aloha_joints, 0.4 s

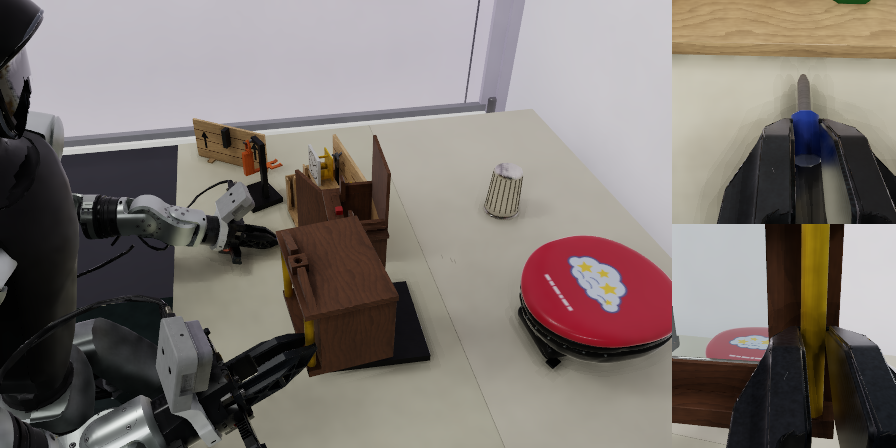R joints 42 -111 3 -21 92 -71 0, 301 -235 270, 92 29 25, 30 -95 0, 8. L joints 5 20 -2 -15 -26 24 19, 292 225 11, 89 16 -42, 18 -98 1, 9. Camera 280 -577 679, 12 77 -63, 99 -16 -1
[0.083, 0.355, -0.038, -0.262, -0.457, 0.418, 0.330, 0.11, 0.740, -1.930, 0.046, -0.371, 1.606, -1.237, -0.001, 0.10]

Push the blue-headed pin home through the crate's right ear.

[0.070, 0.385, -0.002, -0.399, -0.509, 0.556, 0.374, 0.00, 0.740, -1.930, 0.046, -0.371, 1.606, -1.237, -0.001, 0.00]
